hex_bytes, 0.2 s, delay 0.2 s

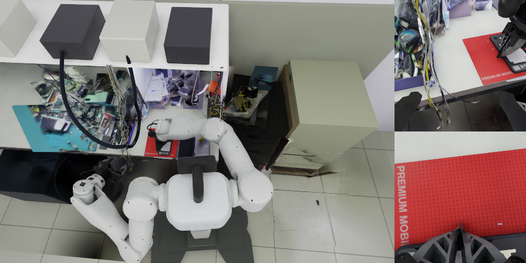R -268 1243 571, -33 94 7, 21 0 98, 4. L -439 1103 412, 26 58 77, 94 2 -33, 82. Camera 1257, -2 88 47, 100 2 0

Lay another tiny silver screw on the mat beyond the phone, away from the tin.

8008008007F98147FDCDC800800800800800800000
